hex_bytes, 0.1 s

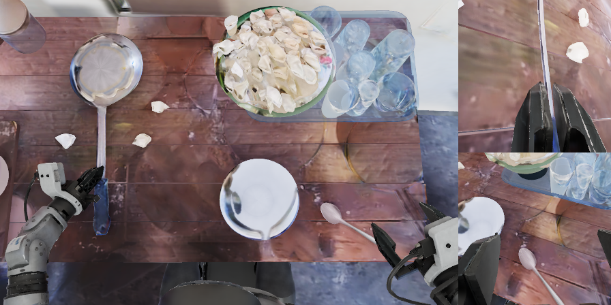R 270 620 14, -32 58 74, 92 3 38, 80. L -281 832 123, 40 52 76, 82 -57 -5, 6. Camera 865, 0 98 19, 100 0 0

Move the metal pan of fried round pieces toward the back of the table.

8008008008008008000007F27F48098087F9810FFF
